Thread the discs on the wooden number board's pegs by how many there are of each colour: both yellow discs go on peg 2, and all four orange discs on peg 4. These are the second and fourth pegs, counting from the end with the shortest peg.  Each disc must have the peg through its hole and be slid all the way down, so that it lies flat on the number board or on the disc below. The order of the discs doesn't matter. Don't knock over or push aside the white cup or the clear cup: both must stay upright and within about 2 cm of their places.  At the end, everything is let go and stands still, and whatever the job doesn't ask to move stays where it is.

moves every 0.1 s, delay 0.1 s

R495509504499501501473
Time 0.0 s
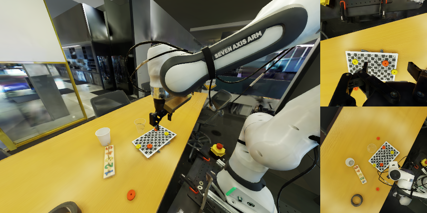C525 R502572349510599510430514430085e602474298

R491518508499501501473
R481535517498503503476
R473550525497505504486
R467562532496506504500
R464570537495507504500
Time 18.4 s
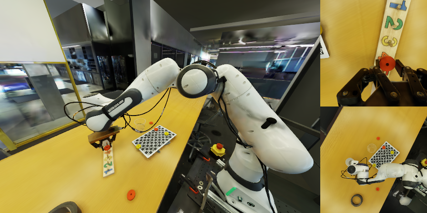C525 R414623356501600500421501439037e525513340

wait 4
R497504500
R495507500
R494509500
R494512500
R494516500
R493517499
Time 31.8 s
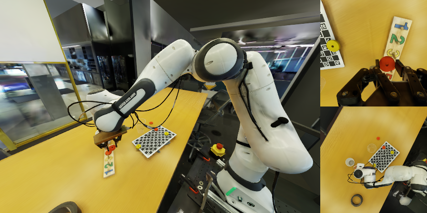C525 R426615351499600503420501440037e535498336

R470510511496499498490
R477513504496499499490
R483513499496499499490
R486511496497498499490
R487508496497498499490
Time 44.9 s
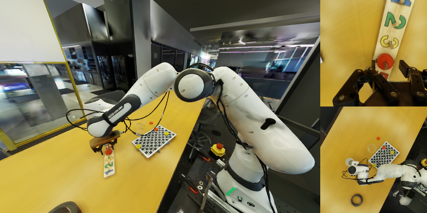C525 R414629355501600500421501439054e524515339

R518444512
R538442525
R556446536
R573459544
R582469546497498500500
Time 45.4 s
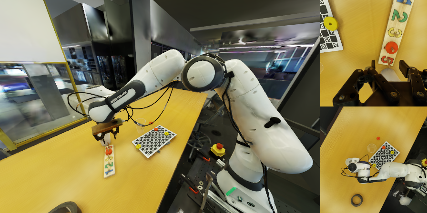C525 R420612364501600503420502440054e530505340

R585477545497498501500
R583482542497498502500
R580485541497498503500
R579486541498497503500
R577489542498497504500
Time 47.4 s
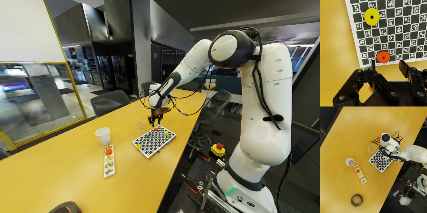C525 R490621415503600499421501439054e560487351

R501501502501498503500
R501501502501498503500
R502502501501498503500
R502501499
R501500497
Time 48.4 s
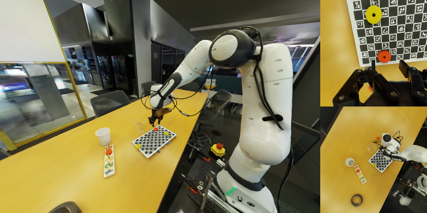C525 R490621415500600500422500437054e561487351

hold
hold
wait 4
R499509500499500497500
R499517500497500495500
R499524500497500494500
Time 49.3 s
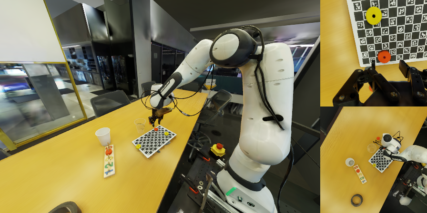C525 R490621415500600500422500438054e561486351

R498529502497500493500
R496528504498500494500
R495525506499500495500
R495519506500501496500
R495515507501501496500
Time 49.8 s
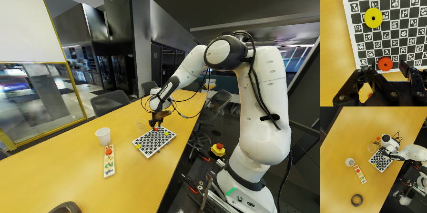C525 R491629413503600496422500437054e559490354

R496510507501501497500
R497508506502501497500
R497506506502501497500
R497506506502501497500
R497506506502501497493
R497506506502501497493
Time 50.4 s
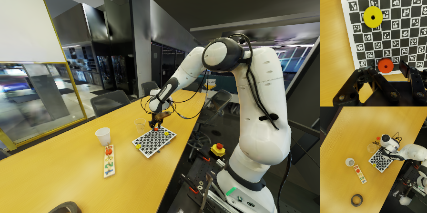C525 R491630413504600495422500437053e557491355

R497506506502501497491
R497506506501501497500
R498505505
R500503504
R501500502
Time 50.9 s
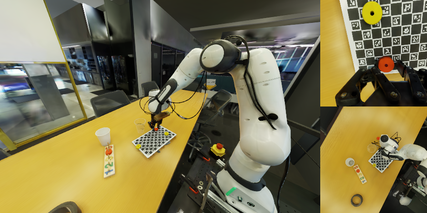C525 R490632414505600496422502438043e556492356

R502498501
R502497499
R501498499
R501498498
R501498498
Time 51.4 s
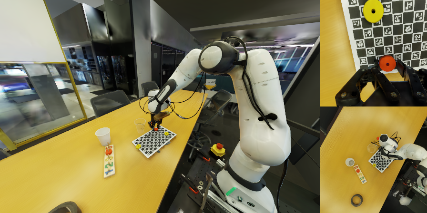C525 R490632415507600496421503438043e555493356

R501499498500499500460
R501499498500499500460
R501499498500499500460
R501499498500500501463
R501499498500500501463
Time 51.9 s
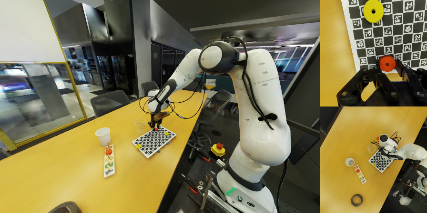C525 R490632415507600496422503438037e555493356

R501499498500500501463
R501499498
R501499498
R501499498
hold
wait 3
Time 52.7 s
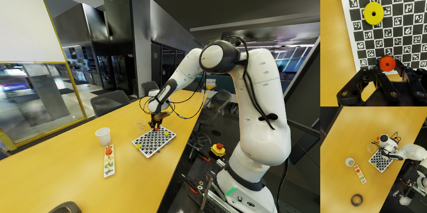C525 R491632415507600496422503438037e556492356

R498500501
R498501501
hold
hold
hold
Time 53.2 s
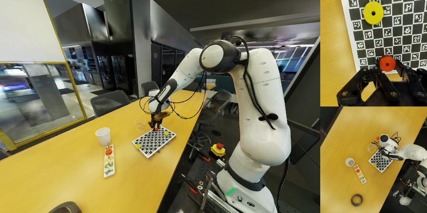C525 R490632415506600497422503438037e556492356

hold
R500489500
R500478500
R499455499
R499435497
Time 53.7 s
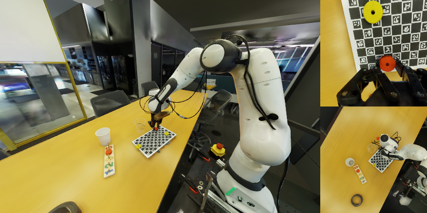C525 R489630415505600497421502438037e557491355

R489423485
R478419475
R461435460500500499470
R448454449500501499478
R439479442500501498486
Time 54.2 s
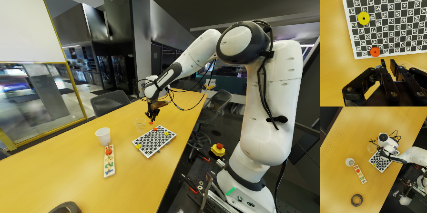C525 R481605409502600498422501437010e562483345

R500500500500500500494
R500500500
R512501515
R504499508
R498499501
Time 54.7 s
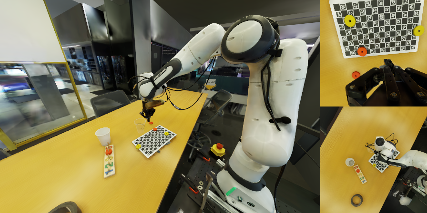C525 R475601402502600498423500437000e562482342

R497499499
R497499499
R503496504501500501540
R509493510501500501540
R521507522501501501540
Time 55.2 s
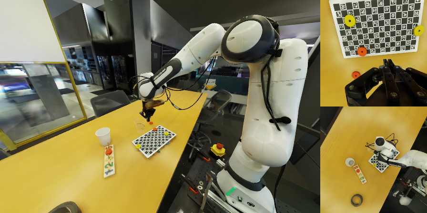C525 R475601402501600498423500437007e562482342

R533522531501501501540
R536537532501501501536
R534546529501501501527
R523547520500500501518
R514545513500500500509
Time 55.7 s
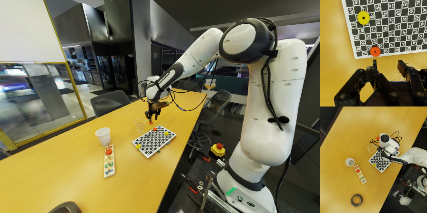C525 R485608412500600500422500438053e563483345

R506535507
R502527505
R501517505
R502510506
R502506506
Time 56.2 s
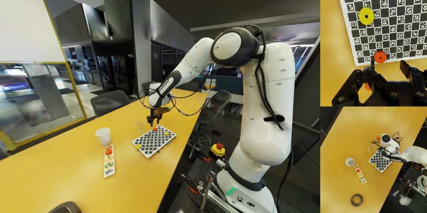C525 R487619413499600499421499438058e561486349

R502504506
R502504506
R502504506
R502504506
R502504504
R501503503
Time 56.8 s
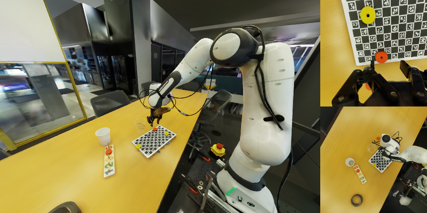C525 R487619414500600500422500438058e561486350

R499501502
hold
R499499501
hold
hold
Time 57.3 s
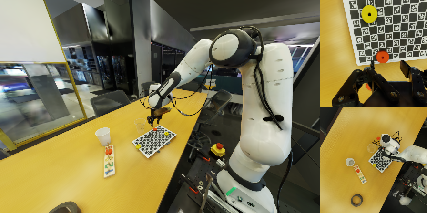C525 R487620414500600500422500437058e560487350

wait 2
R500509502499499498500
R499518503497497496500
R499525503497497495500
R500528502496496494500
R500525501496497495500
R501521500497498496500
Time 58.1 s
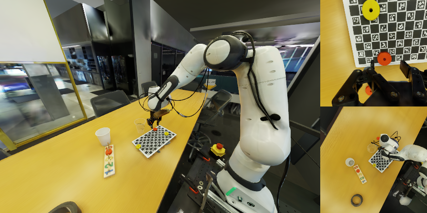C525 R487627415503600499424501436058e558490354

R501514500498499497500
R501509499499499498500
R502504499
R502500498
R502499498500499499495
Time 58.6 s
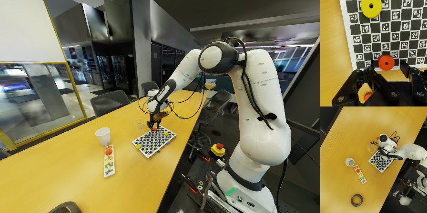C525 R487632415505600497424501435058e555493357

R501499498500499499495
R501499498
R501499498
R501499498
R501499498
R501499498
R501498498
